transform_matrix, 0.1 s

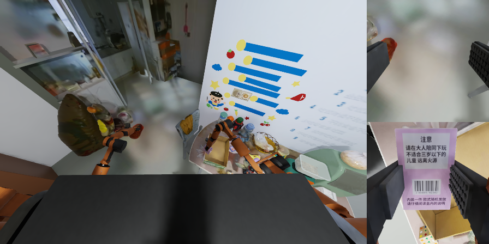R 437 -227 202, 1 1 -100, 70 -71 0, 37. L 562 398 362, 76 1 -65, 0 -100 -2, 73. Base. Camera 58 -1 1060, 62 -1 -78, -1 -100 0
right matrix: 0.710 0.704 0.011 0.437 0.704 -0.710 0.012 -0.227 0.016 -0.001 -1.000 0.202; gripper: 0.037
left matrix: 0.649 0.002 0.761 0.562 -0.014 -1.000 0.014 0.398 0.761 -0.020 -0.649 0.362; gripper: 0.073
base: 0.000 0.000 0.000

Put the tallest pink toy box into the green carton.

right matrix: 0.645 0.764 -0.005 0.407 0.764 -0.645 0.003 -0.284 0.000 -0.006 -1.000 0.174; gripper: 0.029
left matrix: 0.649 0.001 0.761 0.562 -0.014 -1.000 0.013 0.398 0.761 -0.019 -0.649 0.362
